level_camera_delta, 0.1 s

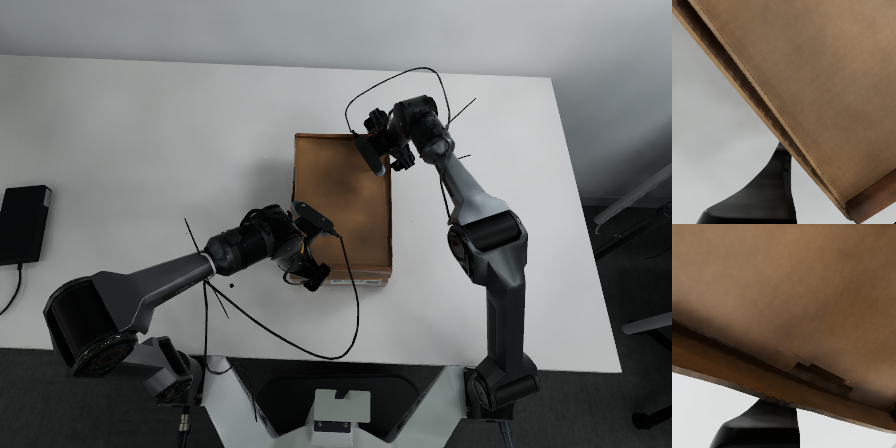R 122 778 542, -11 93 34, -56 -34 76, 80. L -58 767 251, 9 99 8, 78 -2 -62, 82. Camera 882, 2 91 41, 100 -2 0

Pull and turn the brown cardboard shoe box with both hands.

R488509495497500503499 L508502502501502498499
